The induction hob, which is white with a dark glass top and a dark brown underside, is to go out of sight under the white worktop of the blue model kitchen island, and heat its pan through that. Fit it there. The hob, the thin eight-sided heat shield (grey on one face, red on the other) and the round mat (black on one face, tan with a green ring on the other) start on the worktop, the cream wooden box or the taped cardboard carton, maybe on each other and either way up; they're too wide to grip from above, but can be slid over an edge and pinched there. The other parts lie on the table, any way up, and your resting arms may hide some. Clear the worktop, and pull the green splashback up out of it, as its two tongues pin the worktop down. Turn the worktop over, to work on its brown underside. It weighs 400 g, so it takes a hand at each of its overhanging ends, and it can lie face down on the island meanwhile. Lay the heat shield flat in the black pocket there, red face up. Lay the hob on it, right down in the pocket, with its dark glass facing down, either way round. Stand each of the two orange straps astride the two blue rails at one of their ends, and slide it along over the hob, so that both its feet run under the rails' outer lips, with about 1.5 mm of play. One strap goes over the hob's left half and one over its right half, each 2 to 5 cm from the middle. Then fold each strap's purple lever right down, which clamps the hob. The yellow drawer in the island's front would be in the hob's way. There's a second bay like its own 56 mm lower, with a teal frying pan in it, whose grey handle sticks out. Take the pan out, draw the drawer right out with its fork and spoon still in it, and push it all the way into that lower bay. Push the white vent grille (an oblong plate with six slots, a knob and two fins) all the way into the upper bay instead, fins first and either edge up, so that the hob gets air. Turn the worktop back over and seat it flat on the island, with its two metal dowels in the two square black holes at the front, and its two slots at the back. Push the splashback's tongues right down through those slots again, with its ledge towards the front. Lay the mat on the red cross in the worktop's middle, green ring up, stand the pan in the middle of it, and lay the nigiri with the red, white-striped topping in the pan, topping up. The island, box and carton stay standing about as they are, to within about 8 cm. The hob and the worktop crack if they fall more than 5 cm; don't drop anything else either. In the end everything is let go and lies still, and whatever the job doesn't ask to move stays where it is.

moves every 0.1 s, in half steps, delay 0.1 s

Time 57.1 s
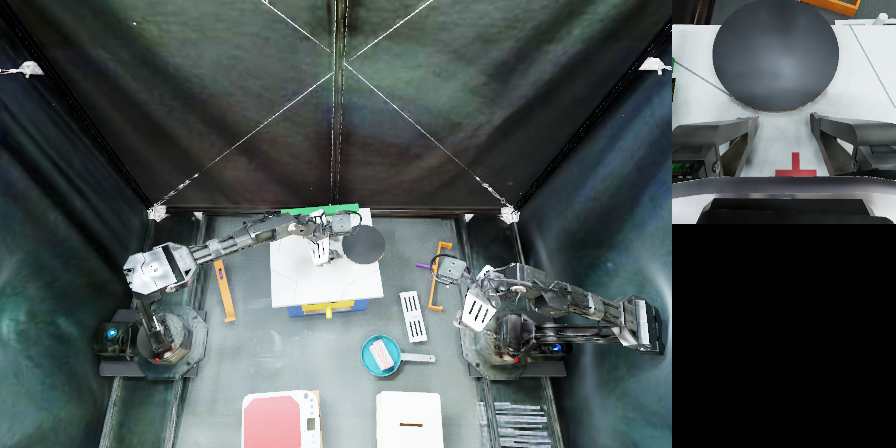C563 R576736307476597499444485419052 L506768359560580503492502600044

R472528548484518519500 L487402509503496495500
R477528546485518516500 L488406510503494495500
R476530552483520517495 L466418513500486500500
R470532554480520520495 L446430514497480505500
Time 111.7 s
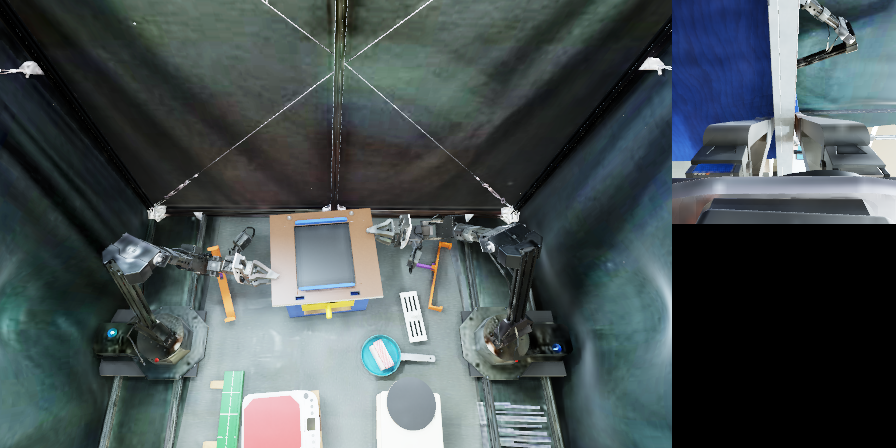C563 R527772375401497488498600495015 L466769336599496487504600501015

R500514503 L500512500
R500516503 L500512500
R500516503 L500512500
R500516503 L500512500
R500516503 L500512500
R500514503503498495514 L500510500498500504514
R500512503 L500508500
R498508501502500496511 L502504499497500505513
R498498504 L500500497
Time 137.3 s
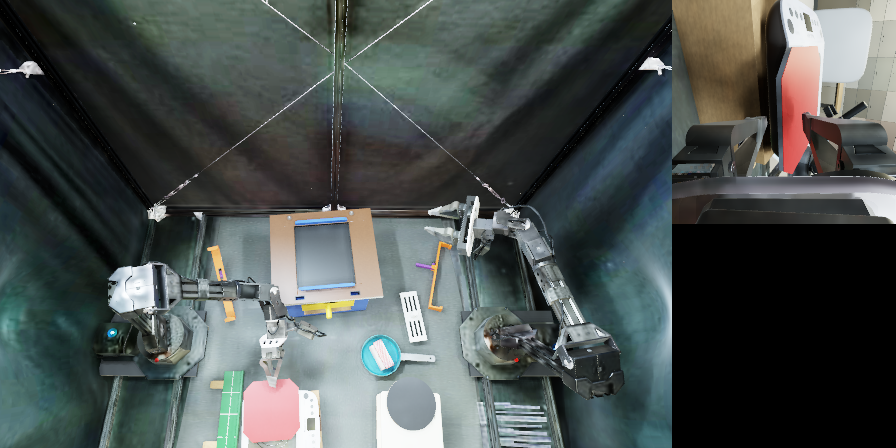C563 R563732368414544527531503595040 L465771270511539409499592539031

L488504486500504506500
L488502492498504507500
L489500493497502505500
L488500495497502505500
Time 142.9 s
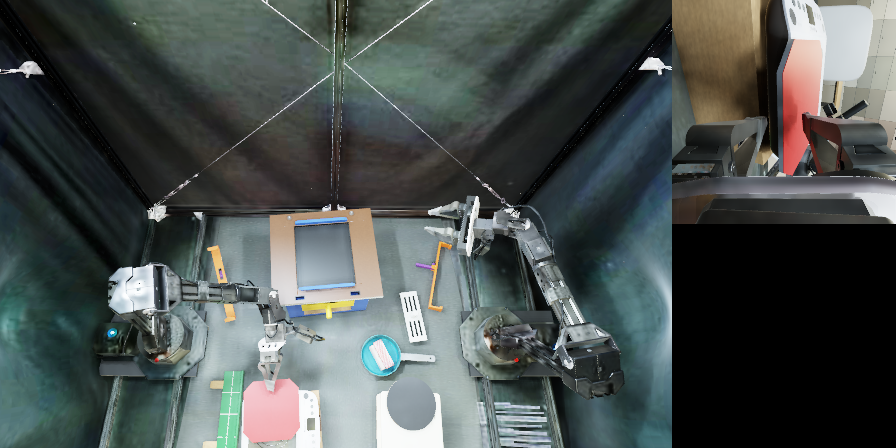C563 R563732368414544527531503595040 L464772269510538408498592538031

L499498498500502503482
L500498500500500500477
L499500498500500500486
L499504498501500502490
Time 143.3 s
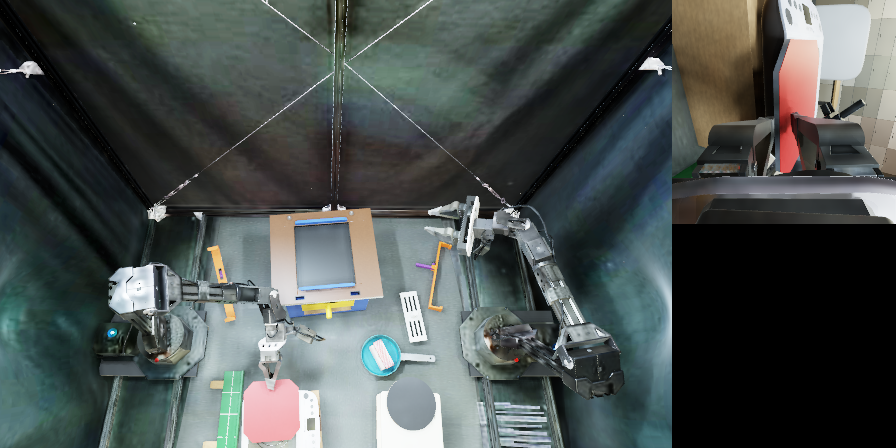C563 R563732368414544527531503595040 L464771269509537408497593537011

L498504501501500502491
L498504501501500502491
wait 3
L497504500
hold
hold
L500468500
L498434501
L506416519502488499491
L511418535500476497492
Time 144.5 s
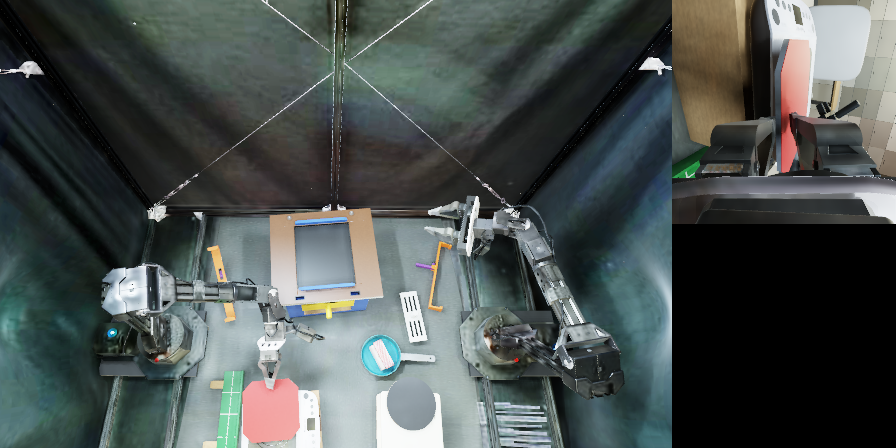C563 R563732368414544527531503595040 L464765269509539408495592538008

L521436561502464499495
L527446577500456497500
L520464557500470497500
L517470557500470497496
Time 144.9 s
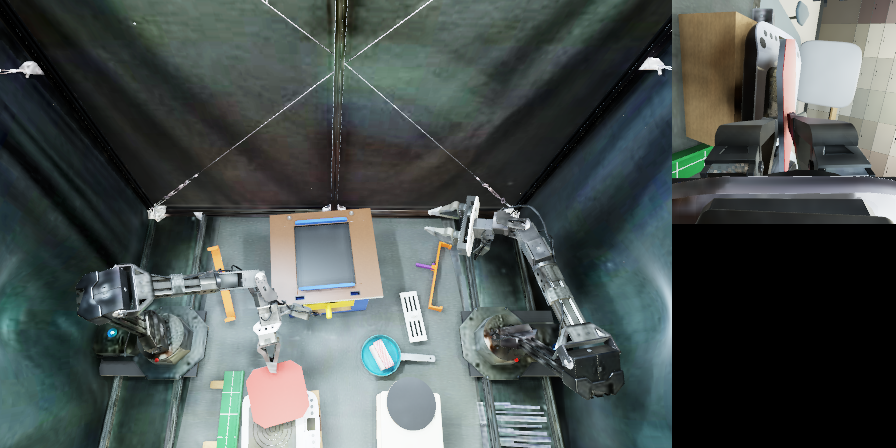C563 R563732368414544527531503595040 L467755279528541413486591539005

L519470562499466498496
L517474557499470498496
L518474561499468498496
L520472567500466500496
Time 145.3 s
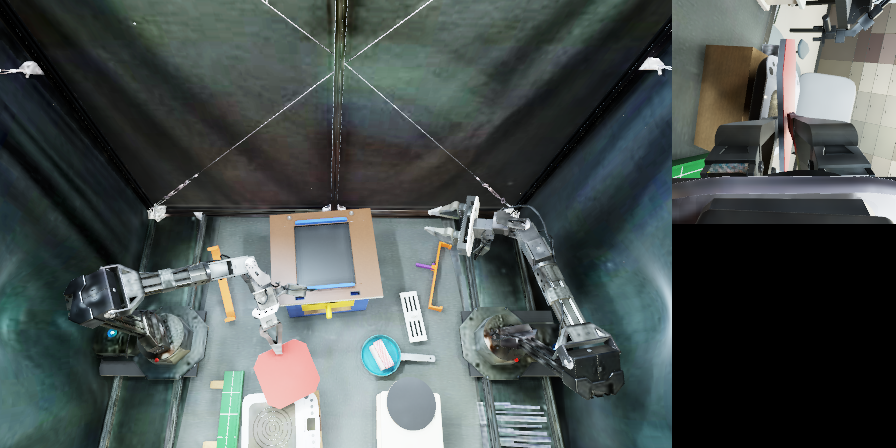C563 R563732368414544527531503595040 L470753286540543419479590537005

L517476559499470498496
L519474565500468497496
L521470571500464497496
L521470564502470496496
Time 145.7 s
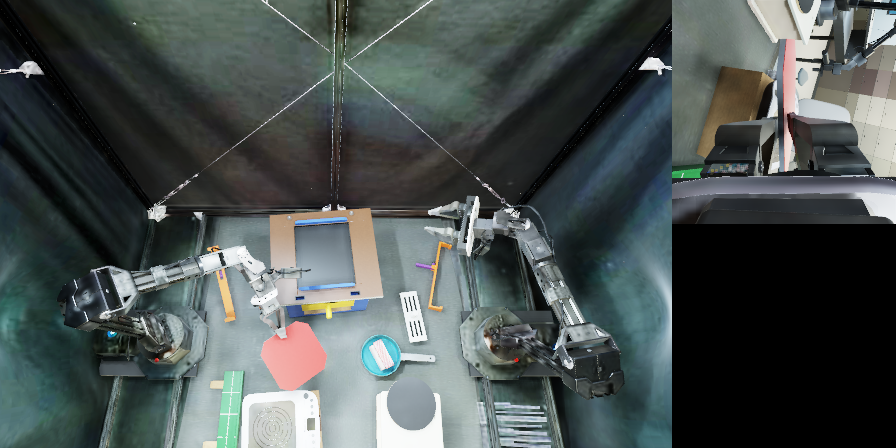C563 R563732368414544527531503595040 L473751296553544428471590533005

L522468568502468496496
L523468573502466496496
L520470567502470496496
L520470572502468496496
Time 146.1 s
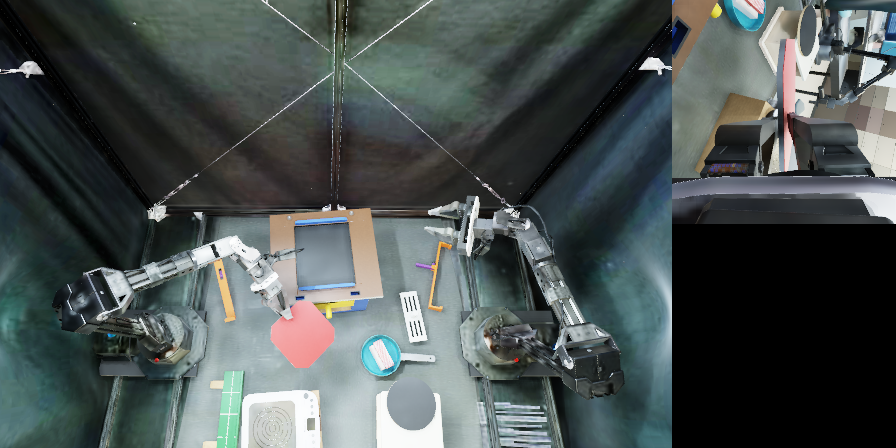C563 R563732368414544527531503595040 L476748306565546439464589528005

L520468575502466496496
L518470567503470495496
L519468571505468496496
L520466578503464497496
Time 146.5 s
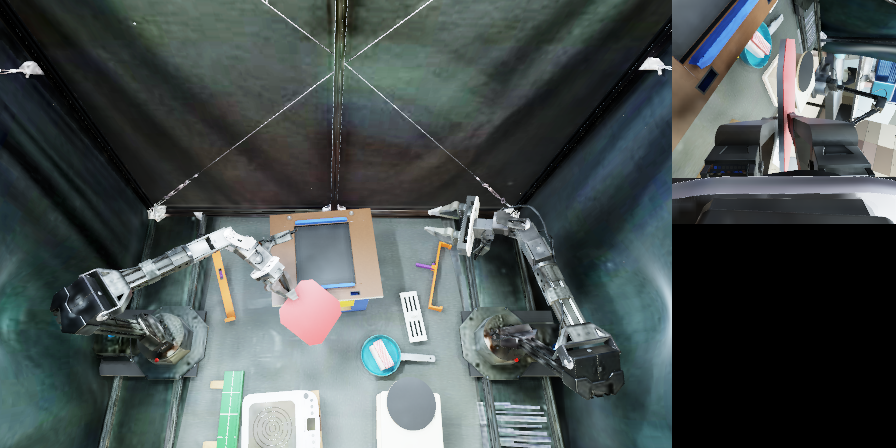C563 R563732368414544527531503595040 L480746317574547452459588522005

L516468568502470496496
L514470572503468495496
L518468579505464496496
L515470569505470496496
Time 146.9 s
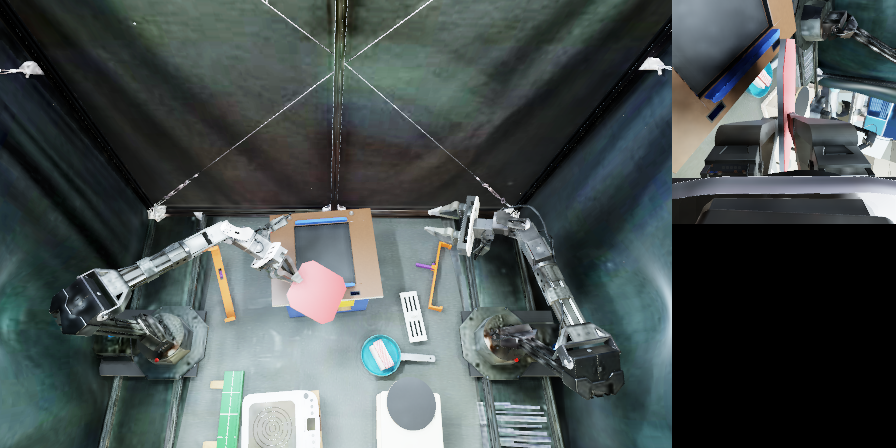C563 R563732368414544527531503595040 L483743327581548468454588515005

L514470572503468495496
L516472581503464495496
L513476568503470497496
L512480566503470497496
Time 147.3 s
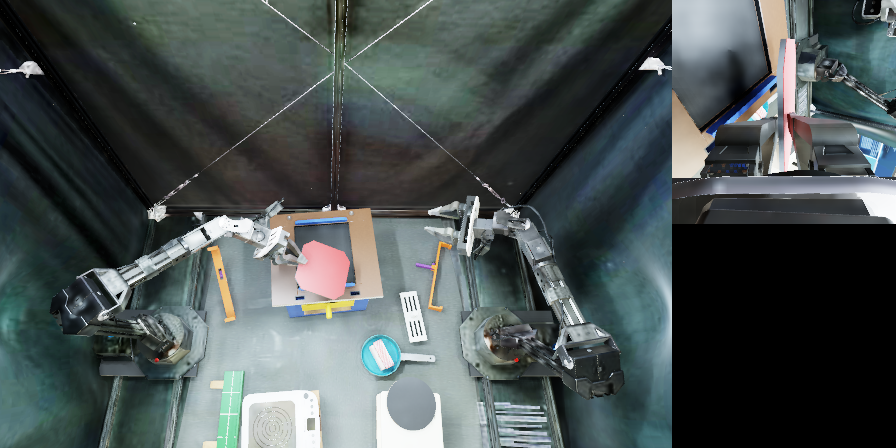C563 R563732368414544527531503595040 L486741339586549485452587507005

L512484566503468497496
L511486562503470497496
L509494550502476496496
L508502540502480496496
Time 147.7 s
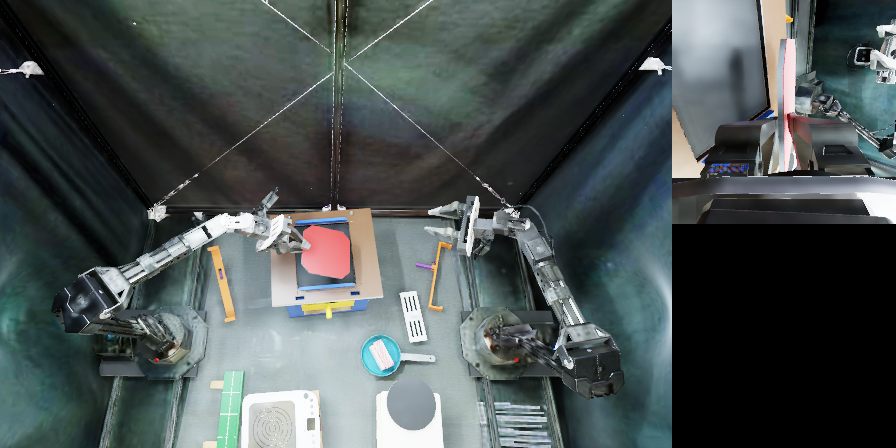C563 R563732368414544527531503595040 L488741348587549500451587499005

L509506535502482496496
L504506523500486497496
L502510509500492500496
L501514502
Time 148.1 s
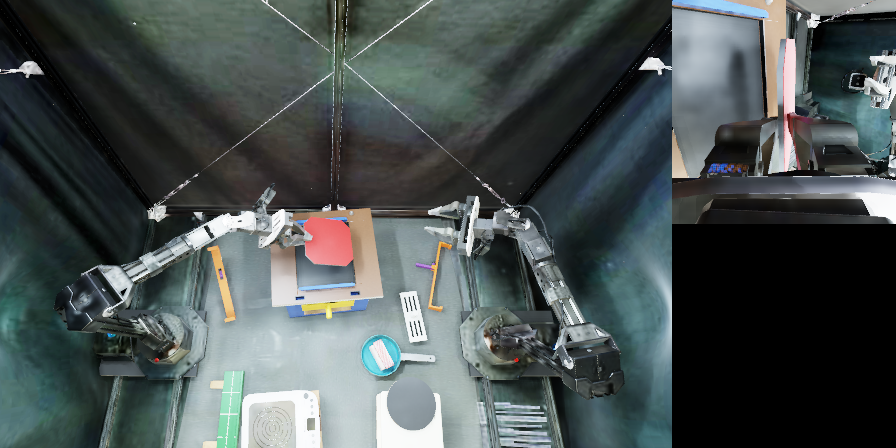C563 R563732368414544527531503595040 L489742354587548510452588496005

L502516499
L502516499
L500516497
L500512497
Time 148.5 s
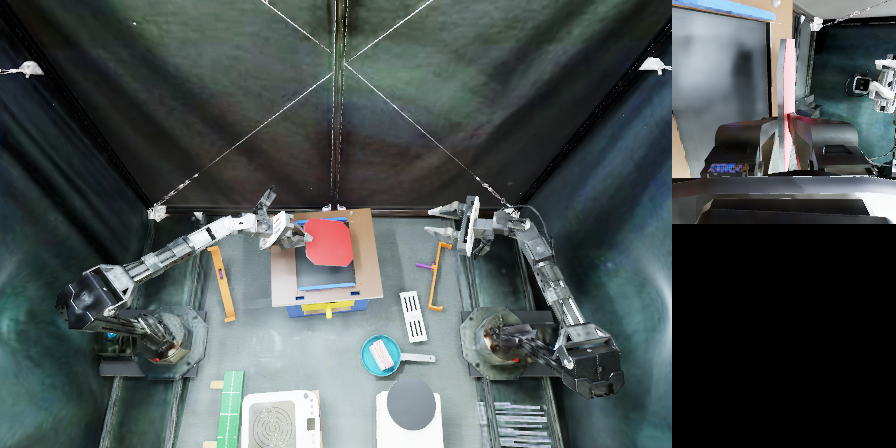C563 R563732368414544527531503595040 L489745354587549511452587495005

L500506497
hold
hold
hold
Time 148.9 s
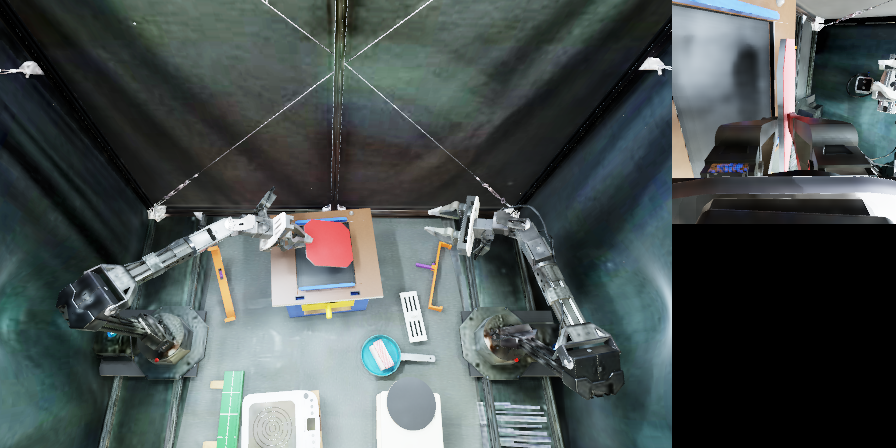C563 R563732368414544527531503595040 L489746354587548511452587495005

L500516497
L499530498
L499542498
L498542501
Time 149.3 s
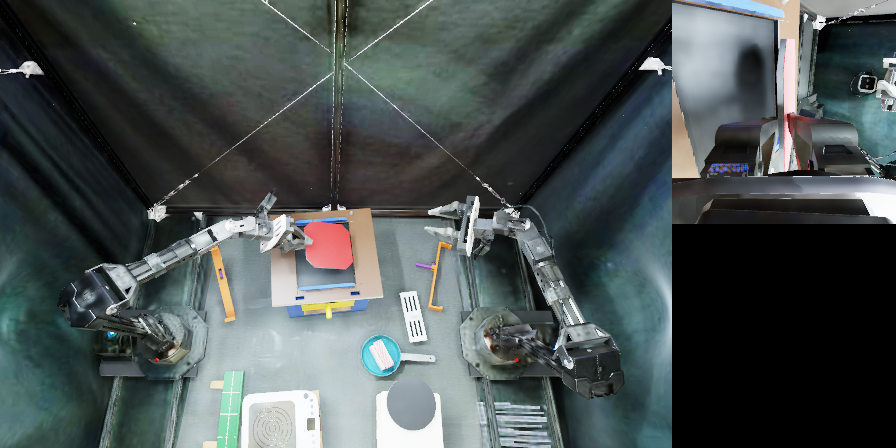C563 R563732368414544527531503595040 L489749354587548510452588496005

L498540501
L498536501
L498530501497498503509
L497526503
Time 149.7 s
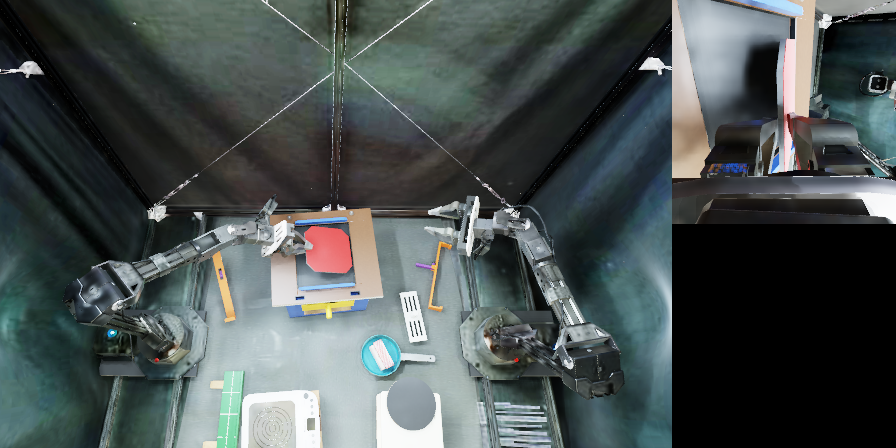C563 R563732368414544527531503595040 L489756353587548510452588496005

L494522500496500514514
L490520498497500524510
L490516498499502530516
L494508500502504530511
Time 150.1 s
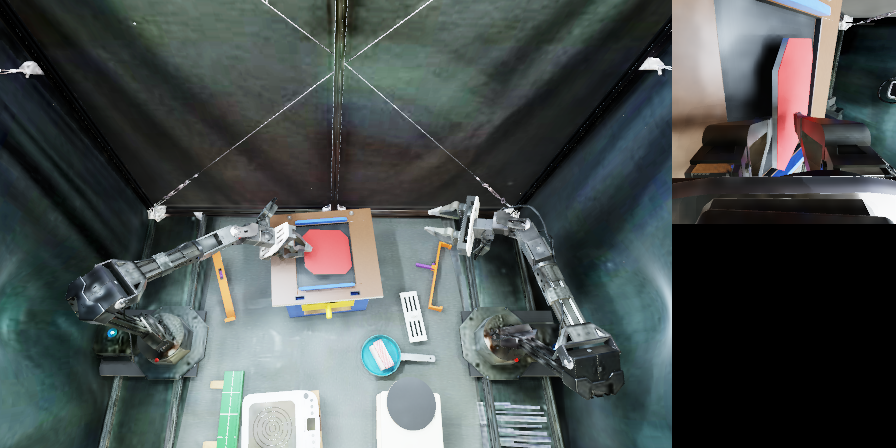C563 R563732368414544527531503595040 L488761353582557509444582491018

L487502500503504521510
L482500500503504516505
L476492502504502507500
L473484505
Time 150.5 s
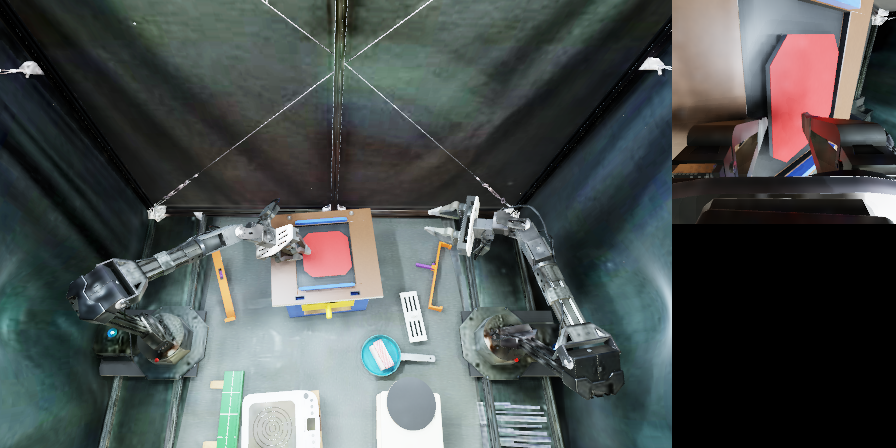C563 R563732368414544527531503595040 L485763352573568507432573493030

L460458505
L443440504
L444440503
L456450504
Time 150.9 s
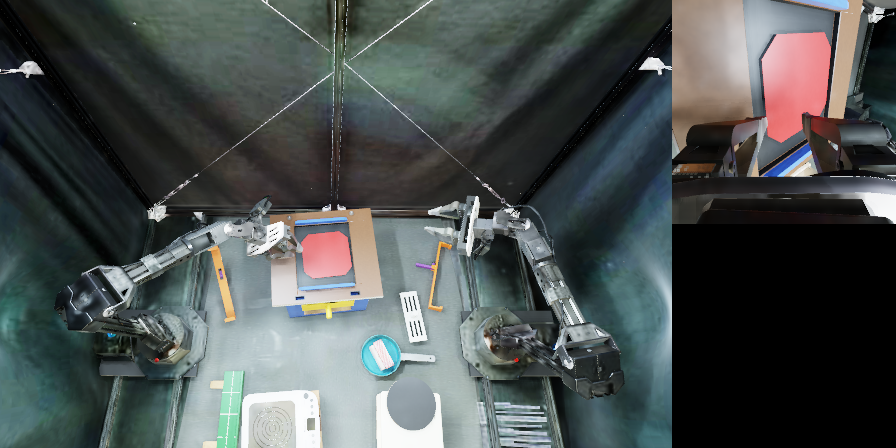C563 R563732368414544527531503595040 L479757351573568507432573494030

L475470505
L488482508
L495488510
L496488511
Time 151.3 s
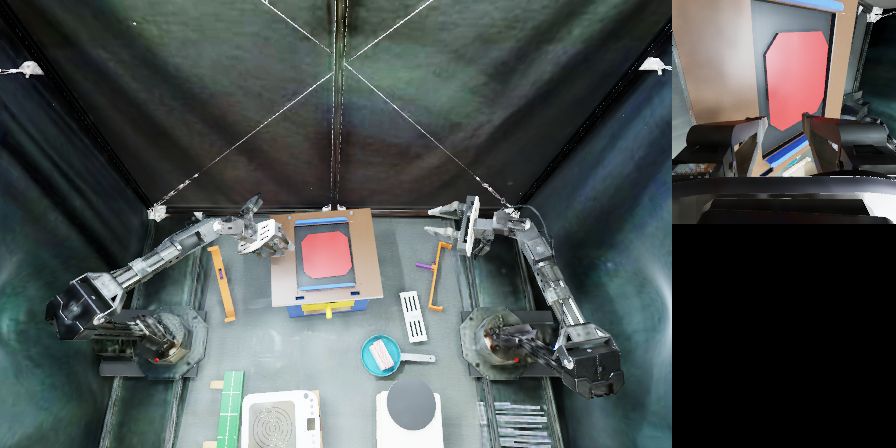C563 R563732368414544527531503595040 L475753350573569506432573494030

L496488511
L496488511
L496488511
L498488510
L498490510
L498490513
L498490513
L498490510
L498490510
L498490513
L498490513
L498490510
L498490510
L498490510
L498490510
L498490513
L498490510
L500494506
L500494503
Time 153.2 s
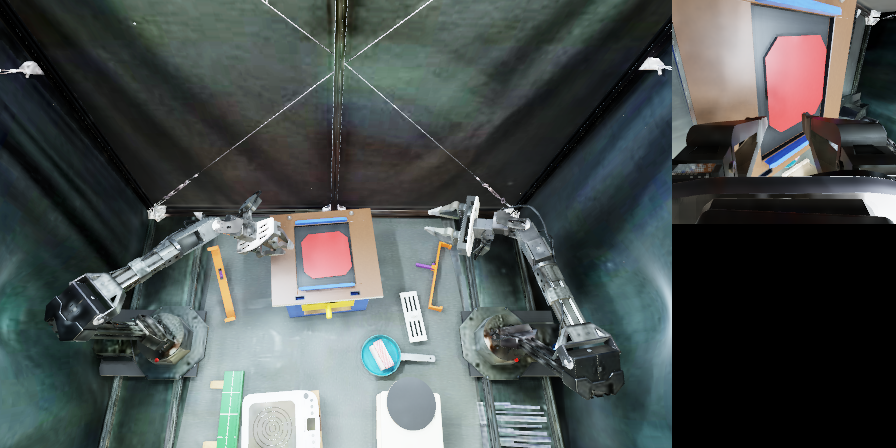C563 R563732368414544527531503595040 L475752351573568507432573494030

L500494503
L500494503
L503494473498500504500
L504494444496502511500
L508494417496508514500
L508500435499508511500
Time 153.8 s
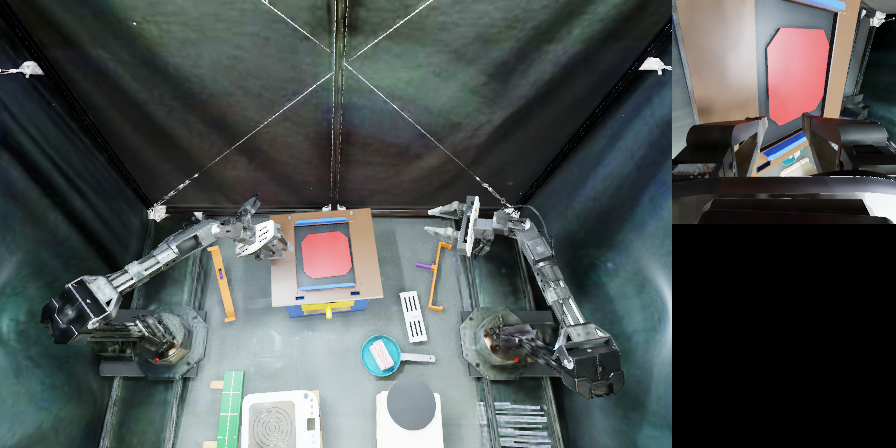C563 R563732368414544527531503595040 L475751347570571507430571491030

L503502436499508511500
L503506429496506514500
L504506412496508517500
L503508436498508513500
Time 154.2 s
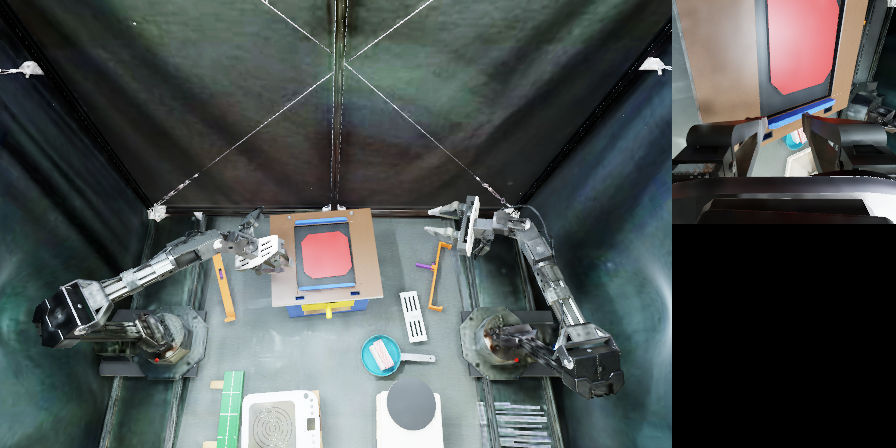C563 R563732368414544527531503595040 L476750335565576504425565491030

L502506438500506513500
L502504432499504514500
L505504411497508515500
L505500438499508511500
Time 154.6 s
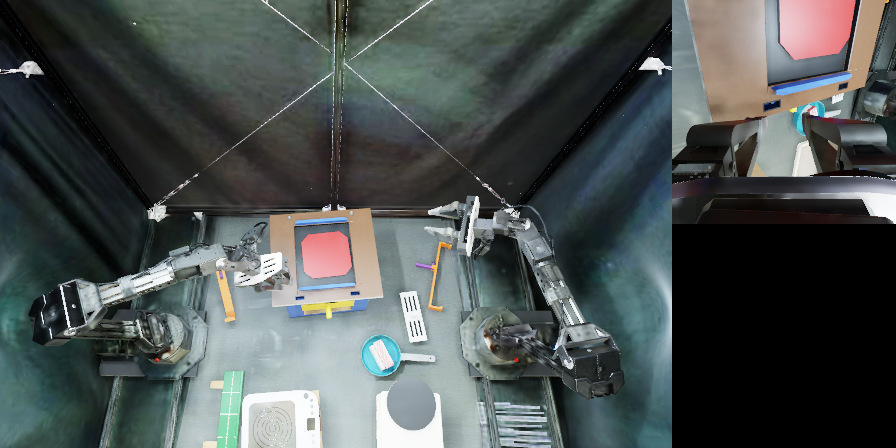C563 R563732368414544527531503595040 L476751323559581501419559492030

L503500442501506510500
L502500435500504513500
L505500414499506514500
L505498438499506511500
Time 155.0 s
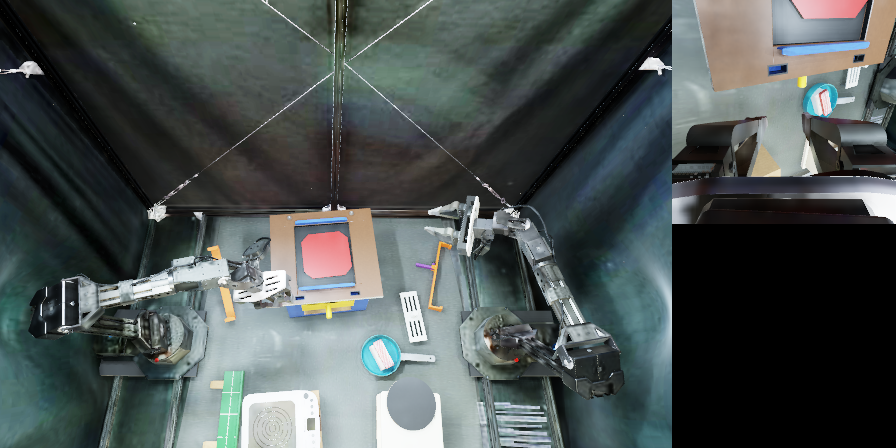C563 R563732368414544527531503595040 L476751312553585499415553492030

L505502441500506513506
L503504436500502513506
L504504415500506516500
L503504439501506510500
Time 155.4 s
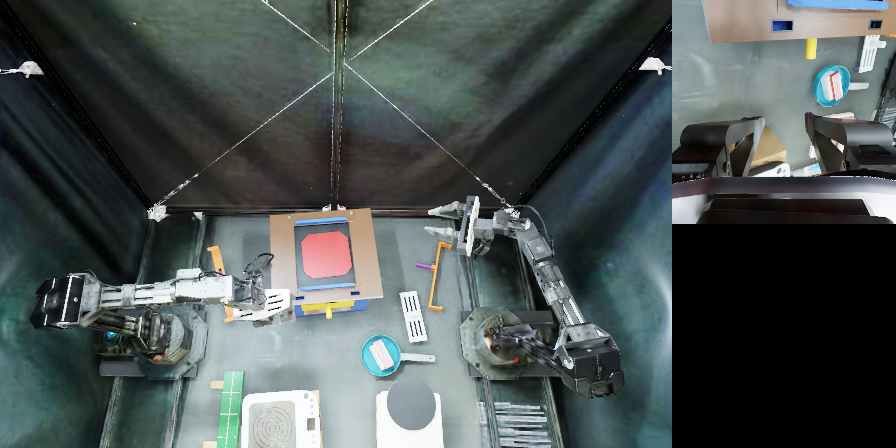C563 R563732368414544527531503595040 L477750301547588497412546493036

L503504442502504511500
L502504435500502513500
L501504415500504516500
L500504439502504511500
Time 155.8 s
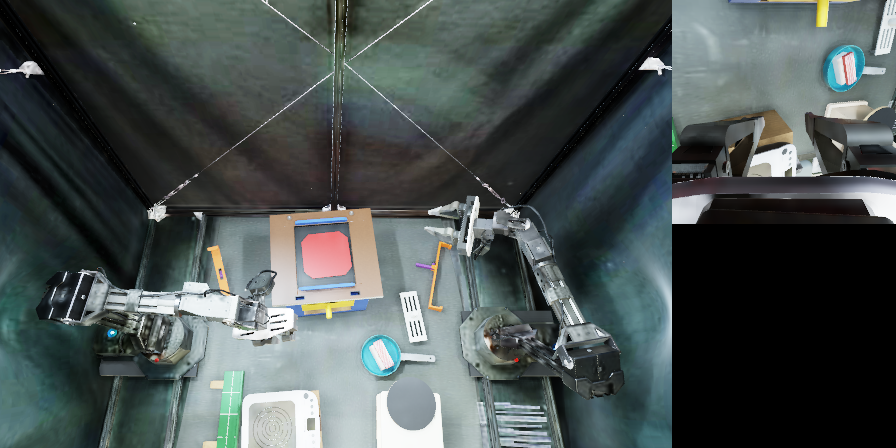C563 R563732368414544527531503595040 L477750289540591496409540493036

L502504441502504511500
L502504435502502511500
L499504416502502514500
L498504439502504511500
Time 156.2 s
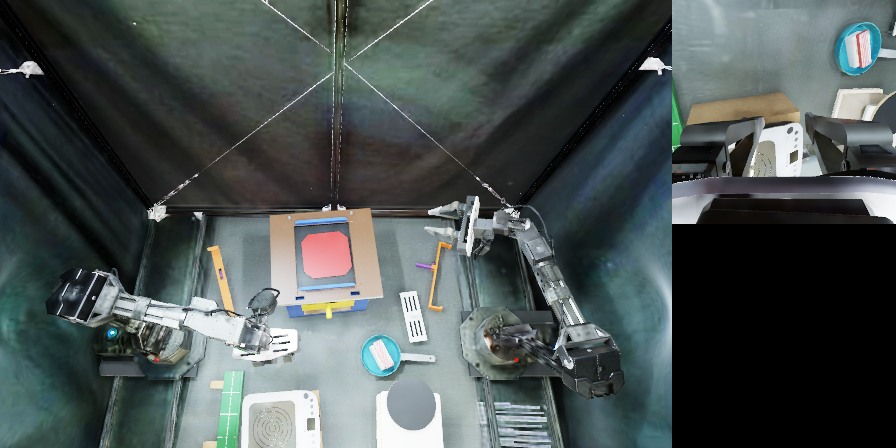C563 R563732368414544527531503595040 L477750278534594496406534494036

L499504440503502510505
L502504435502500511505
L498506415502502514500
L496506440502502509500
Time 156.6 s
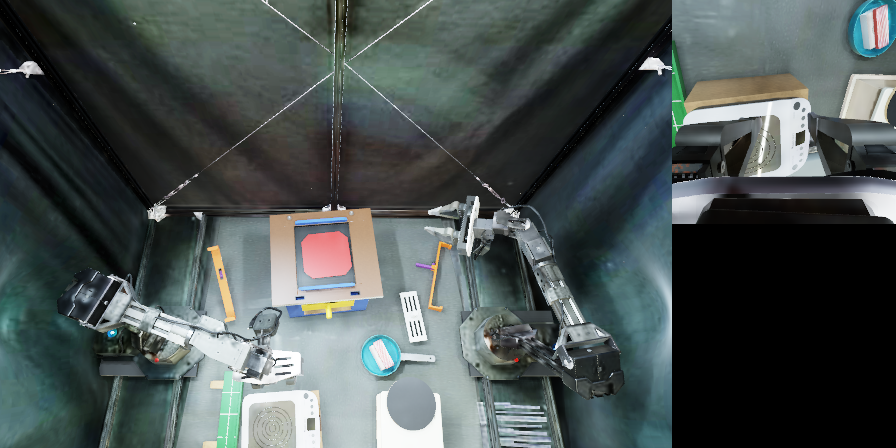C563 R563732368414544527531503595040 L478751267528596496404528494040

L497504442502502509500
L498504433502500511500
L497506416503502513500
L495506439503502510500
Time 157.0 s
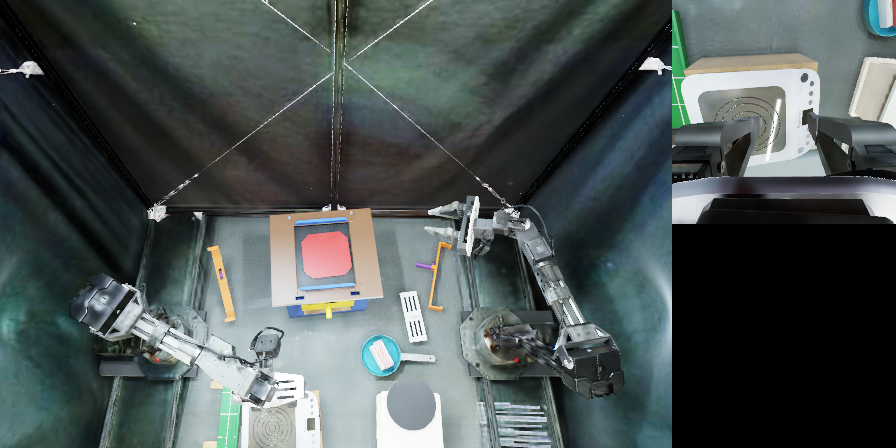C563 R563732368414544527531503595040 L478751255522597497403522494040

L493506440503502510500
L495506433502498511500
L494508416502500514500
L492504438502502509500
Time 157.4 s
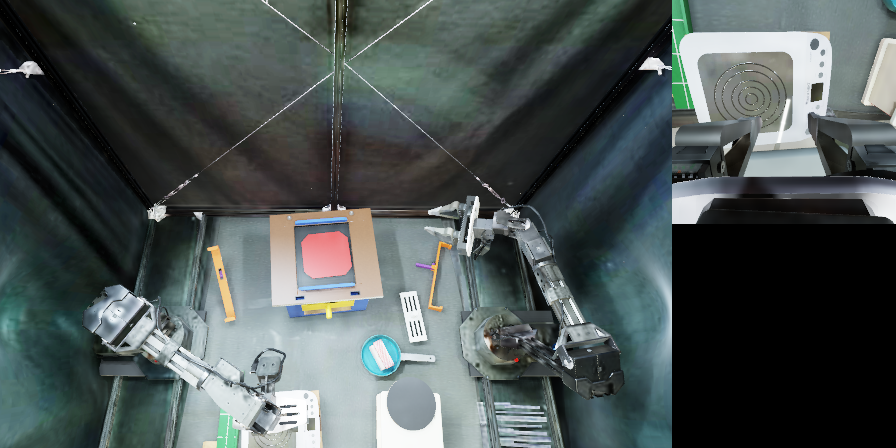C563 R563732368414544527531503595040 L478752244516599498401516494040

L492508441502500509500
L495512433502498511500
L490516421503500513500
L489510441502500509500
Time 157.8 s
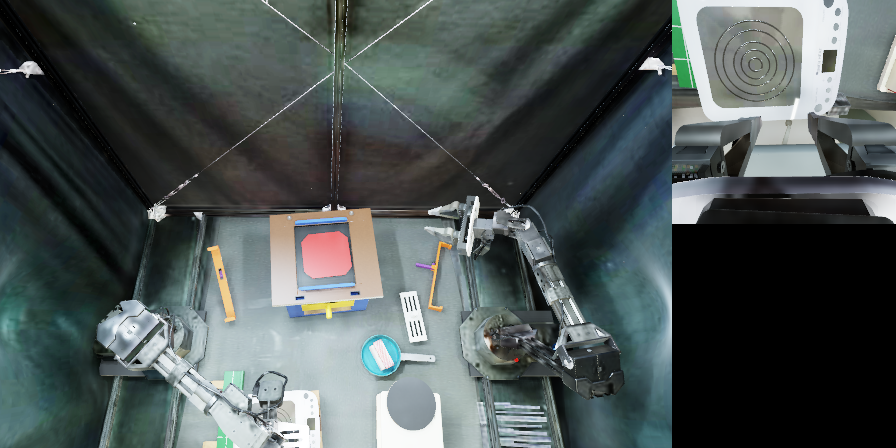C563 R563732368414544527531503595040 L478754233510600499401510493040

L489518454502500509500
L494522463501500507500
L496524464501500507500
L493520467502500506500
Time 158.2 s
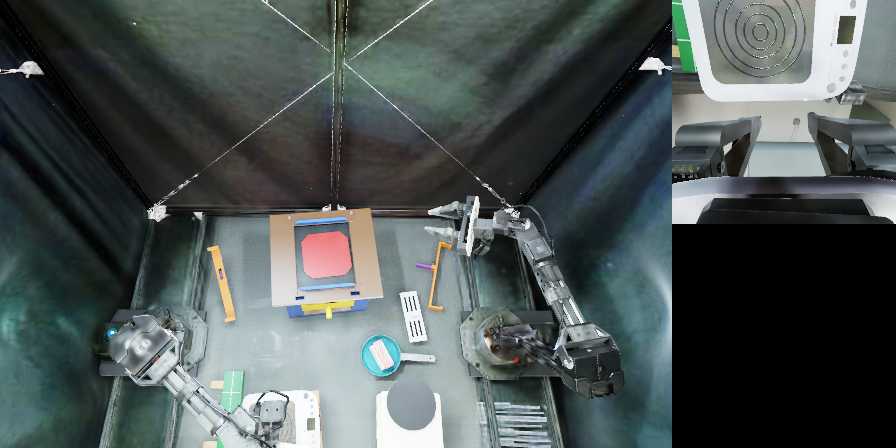C563 R563732368414544527531503595040 L477759224504600499400504493040

L492516472
L493508482
L492508491
L495510494
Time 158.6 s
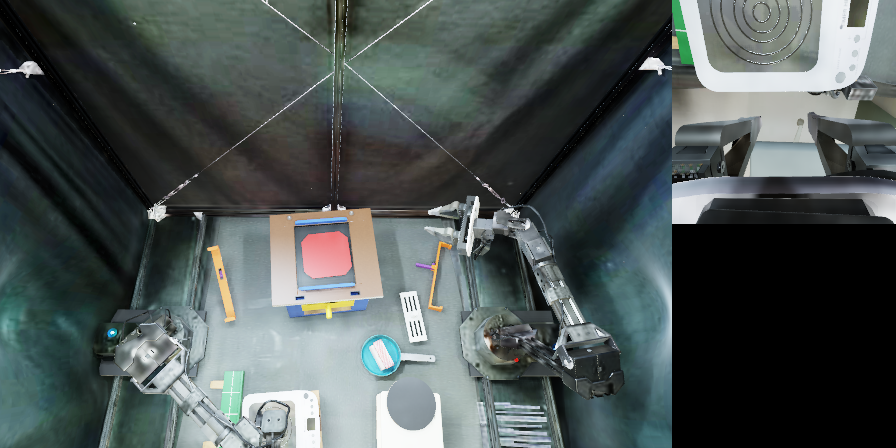C563 R563732368414544527531503595040 L477761222503600500400503493040

L493514495
L490520498
L490522498
L490516498
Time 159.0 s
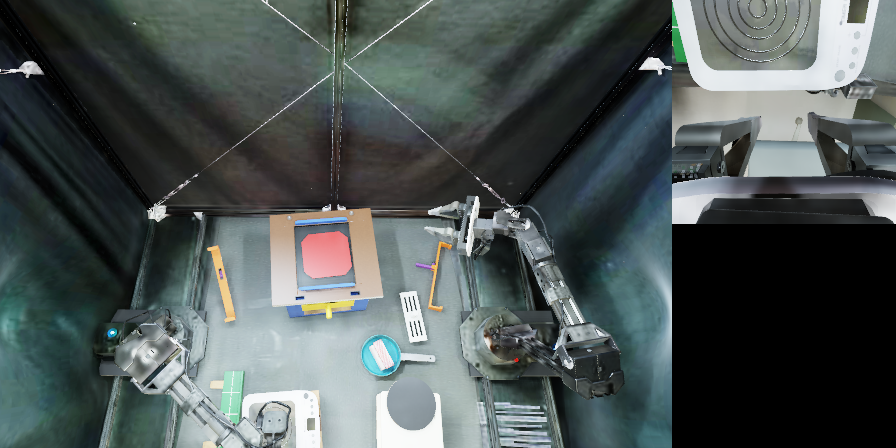C563 R563732368414544527531503595040 L478763221504600499400503493040

L489510499
L489506499
L489506499
L490504498
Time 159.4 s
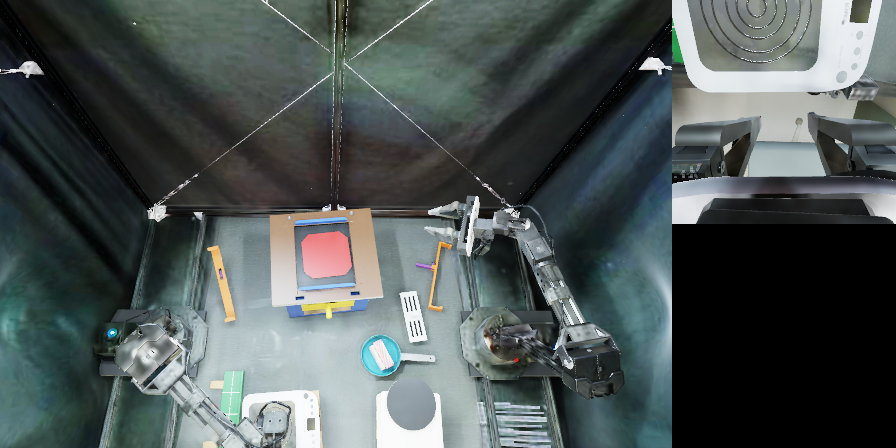C563 R563732368414544527531503595040 L478764221503600500400503493040

L489504499
L489504499
L489504499
L490504498
L490504498
L492502499
L493502501
L493500501
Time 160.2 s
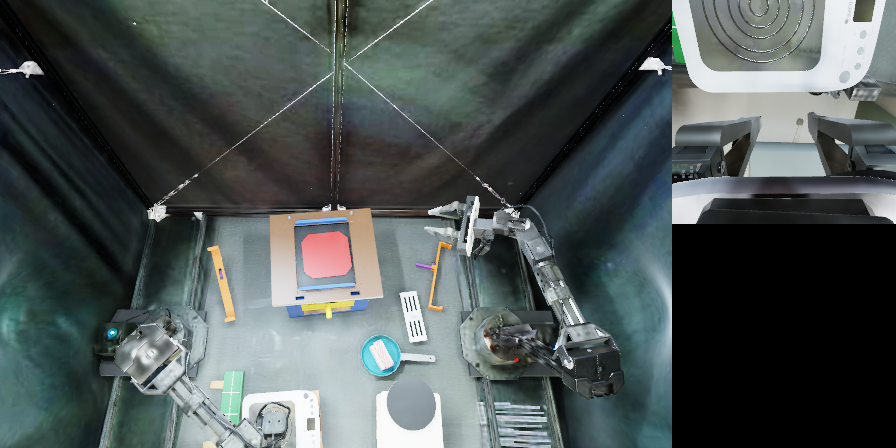C563 R563732368414544527531503595040 L477764221503600500400503493040

L494500500
L494500500
L494500500
L494500500
L494500500
L494500500
L494500500
L496500501
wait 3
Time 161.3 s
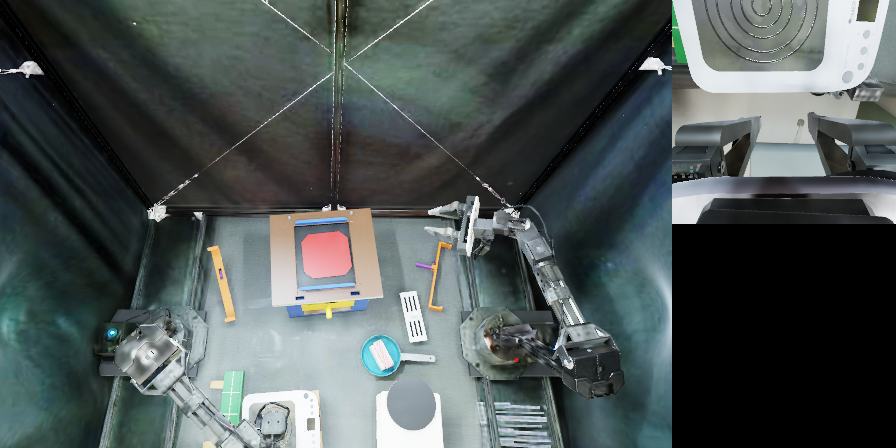C563 R563732368414544527531503595040 L477765221503600501400503493040

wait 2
L499512498
L500526497
L499534496
L502538496
L502542496
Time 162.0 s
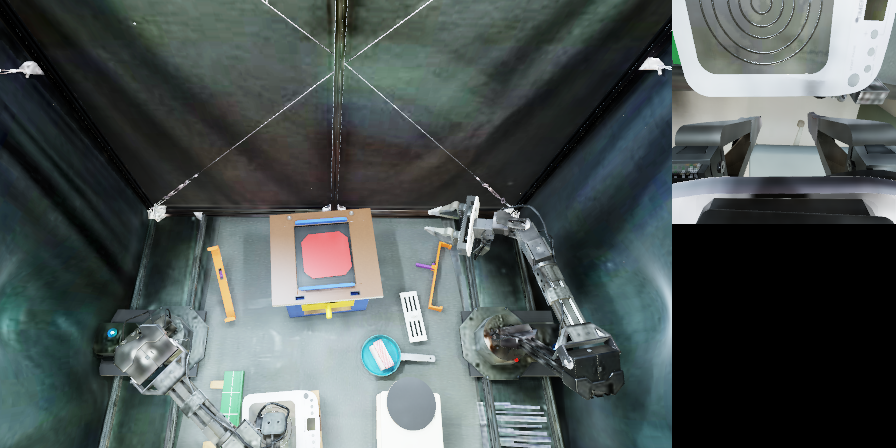C563 R563732368414544527531503595040 L476768221503600500400503493040

L502546496
L501542502
L499540508
L500528524
